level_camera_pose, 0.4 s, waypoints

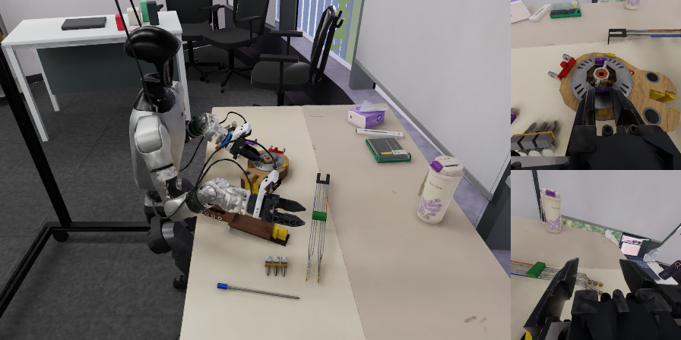R 107 601 642, 97 16 -16, -12 -25 -96, 62. L 5 703 1042, 85 52 -6, -7 0 -100, 22. Camera 768, 0 59 81, 100 0 0
R527650410597516484488475404062 L501676510585552494493500400022

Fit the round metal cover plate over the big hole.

L501676511585552488485501401006
